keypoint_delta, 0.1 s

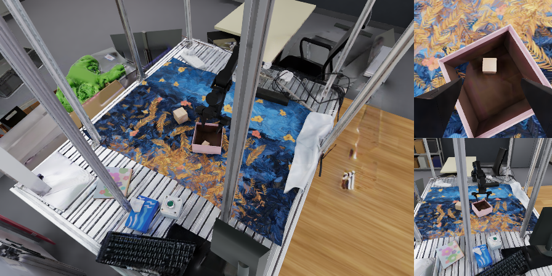R 13 923 747, -25 85 -46, -83 5 55, 77. Camera 1030, 0 80 60, 100 0 0

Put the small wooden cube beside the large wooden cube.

R499502497474502516525499482
